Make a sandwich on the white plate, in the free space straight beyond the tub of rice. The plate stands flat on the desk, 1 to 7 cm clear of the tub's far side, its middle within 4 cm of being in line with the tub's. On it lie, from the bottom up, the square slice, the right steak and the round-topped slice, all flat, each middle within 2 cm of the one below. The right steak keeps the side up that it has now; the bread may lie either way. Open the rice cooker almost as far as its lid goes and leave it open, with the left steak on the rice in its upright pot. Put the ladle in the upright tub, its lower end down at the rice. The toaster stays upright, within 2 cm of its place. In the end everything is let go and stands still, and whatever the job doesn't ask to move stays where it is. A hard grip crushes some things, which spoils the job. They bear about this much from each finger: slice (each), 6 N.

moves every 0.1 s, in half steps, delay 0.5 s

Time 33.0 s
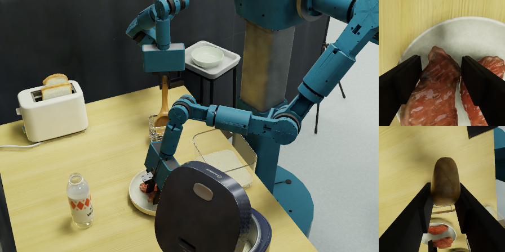C539 R478743609500600501600500508023e453715659 L472779510473595487455500589046e566713511 E497553

R501496498e452466514 L503454502
R494500505 L500478503
L497494500e497492490
Le499494492
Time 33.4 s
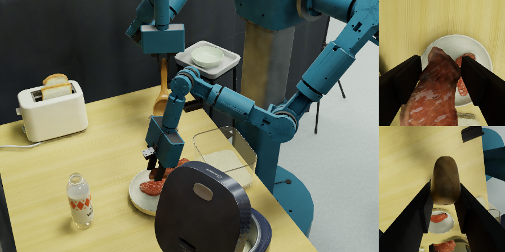C539 R478726609500600500600500508023e453708647 L474755510473595486455500589046e564709507 E497553

hold
hold
hold
L510500487500498500490
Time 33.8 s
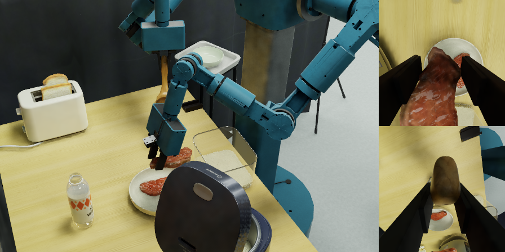C539 R479724608500600500600500509023e448704647 L475746511473595487455500589045e562706506 E497553

L515498476500496500490
L531498448500490500490
Re482486507 L548496426499484502490
R510498490498496499490e486484499 L558498408497480500490
R516496482496492499490 L562498399497480500490
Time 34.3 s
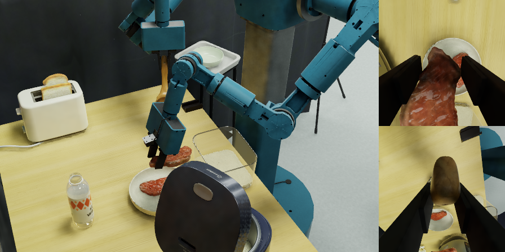C539 R479724608500600500600500508023e448704647 L475745511473595487455499589045e562705505 E497553

R543492459491484498490 L563496398499480502490
R561488441490478497490 L566498397499480502490
R575494429485472497490 L567498396497478500490
R584500420484468495490 L567496396497478500490
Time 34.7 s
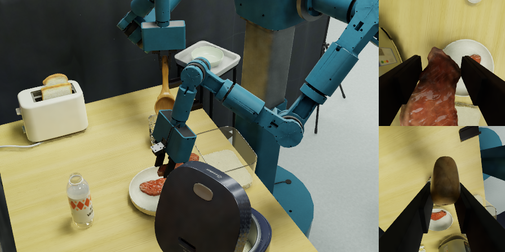C539 R479724608501600499600500509023e448702646 L484745496474595483446500584045e570708497 E497553

R583518422485468494490e554516468 L565498396499480502490
R581534423485468494490e554526480 L563500395499480502490
R577550433486470492490 L552514406500488500490
R567558440486470492490 L539528417
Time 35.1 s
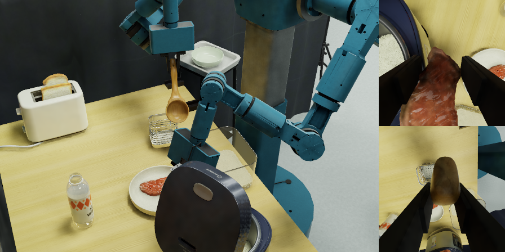C539 R489722598503600492597499522023e451701641 L496744476475594478435500576045e580710488 E497553

R542570464494484495490 L521554451
R520580487 L509576482502498497490
R507582498 L505584496
R502582501 L503582500502500497490
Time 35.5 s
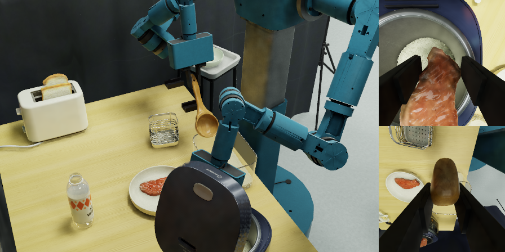C539 R506727581510598481589500546023e461704635 L510744454478594474424500565045e591710480 E497553

R500566503 L502566501
R501550506 L502548501
R500536503 L502536501
R500528503 L502530501
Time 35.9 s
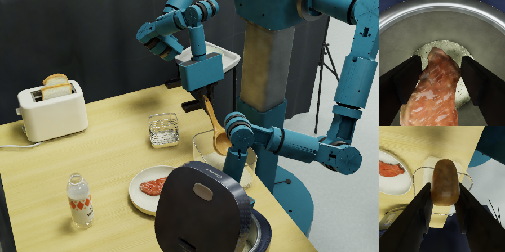C539 R515744573515596477583500555023e465710639 L514759444479595475423500564045e599712479 E497553

R502516501500500500524 L500516500501500498528
R500504500500500500524 L502504501501500498528
R500502500500498500518 L500498500500500500522
L500500500500500500506
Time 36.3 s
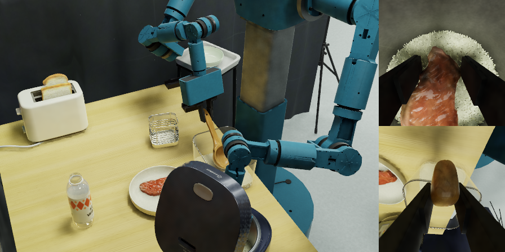C539 R515755573515596478583500555023e466715644 L515770444480595476423501564045e600715481 E497553

hold
hold
hold
hold
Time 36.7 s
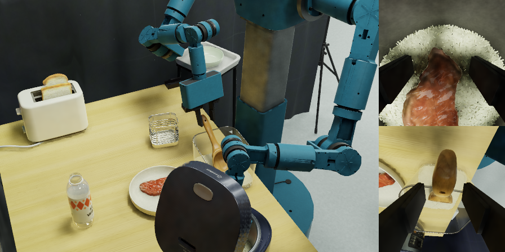C539 R515757573515596478583500555045e466716646 L515773444481595476423501564069e600715482 E497553

hold
R499484502 L499484502
R498468503 L500468503
R487440508500504500500 L502434504498500503500
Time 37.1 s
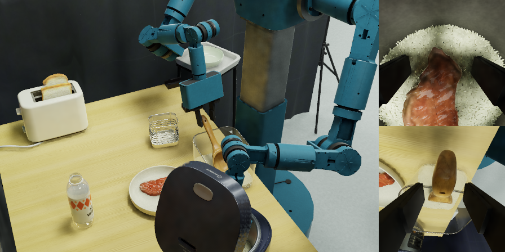C539 R515758573515596478583500556046e466716646 L515773444481595476423501564072e600715482 E497553

R475420514 L504406505496500505500
R434432518500522500500 L496402522496502505500
R396450525503542502500 L490404537
R382460532504548501500 L474432568499504502500
R374464531504548501500e474504531 L459458594499506502500
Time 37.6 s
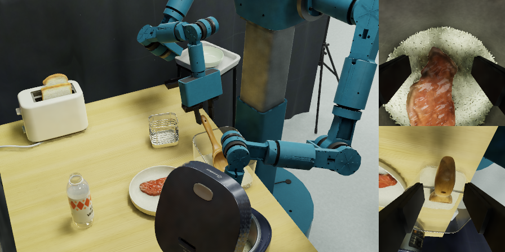C539 R513752575514597479584500554046e463714645 L515766445480595476423501564072e599714481 E497553

R370474533504548501500e480510533 L451480608500510500500
R373480533504548498500 L449492614503514500500
R369490535504548498500 L448500616503516500500
R366494535504550498500 L448506616500514500500
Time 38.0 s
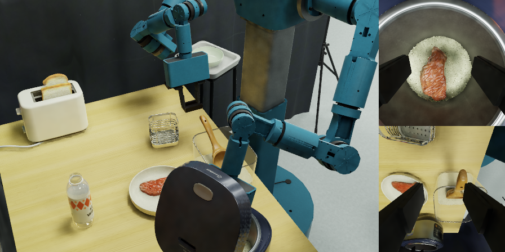C539 R498740579509597478593499536046e458711645 L514748451479594474424501565072e596711480 E497553

R367498538507548498500e479502532 L451520616500514500500
R368498536505548496500e484500525 L451532616503516500500
R370498533504550495500 L455546607501514498500
R368500536504548498500 L456556602501514498500
